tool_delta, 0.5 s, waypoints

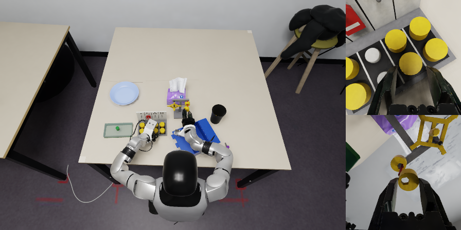R 89 930 540, -9 14 99, -78 -63 2, 29. L -90 1055 467, 33 73 60, 88 -1 -48, 39. Camera 1077, 1 87 48, 100 -1 0

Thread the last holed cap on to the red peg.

R501496502502501500471 L514492472502503499501
